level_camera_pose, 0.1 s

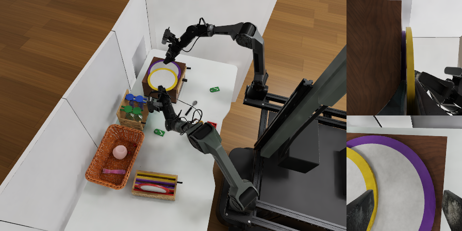R -37 932 938, -59 81 -6, 15 18 97, 68. L -67 966 752, -27 0 96, -1 -100 0, 6. Camera 1107, 0 85 52, 100 0 0
R491733484441581494515518597068 L483741438473500596499400500006

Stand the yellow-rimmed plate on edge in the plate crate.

R491733484441581494515518597067 L483741437473500596499400499001
